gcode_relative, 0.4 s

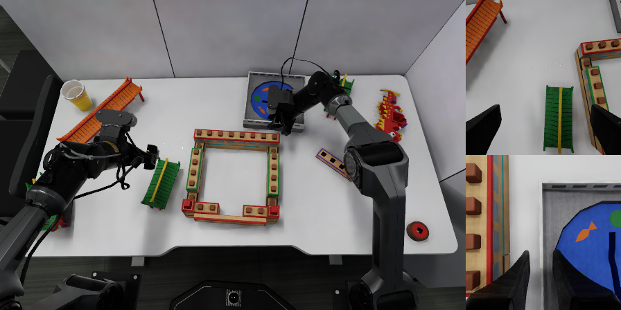R 486 -105 55, 6 50 -87, 99 -10 1, 23. L 317 247 199, 49 -9 -87, -18 -98 0, 98. Camera 2 -5 852, 42 2 -91, 1 -100 -2

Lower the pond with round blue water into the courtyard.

T1 G91 G1 X-0.2 Y0.1 Z-0.8 A0.0 B0.5 C-0.1 S19.6
T2 G91 G1 X0.0 Y-0.5 Z0.0 A-0.1 B0.0 C-0.3 S98.2
